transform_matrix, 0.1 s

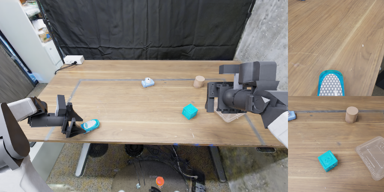R 339 -252 222, 74 -1 -67, 0 -100 1, 73. L 357 328 53, 39 -75 -54, -87 -50 6, 74. Camera 12 11 625, 69 2 -72, 2 -100 -1
right matrix: 0.667 -0.003 0.745 0.339 0.003 -1.000 -0.008 -0.252 0.745 0.008 -0.667 0.222; gripper: 0.073
left matrix: 0.313 -0.866 0.389 0.357 -0.443 -0.496 -0.747 0.328 0.840 0.061 -0.539 0.053; gripper: 0.074

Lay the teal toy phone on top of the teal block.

left matrix: 0.300 -0.860 0.413 0.370 -0.455 -0.509 -0.731 0.314 0.839 0.032 -0.544 0.044
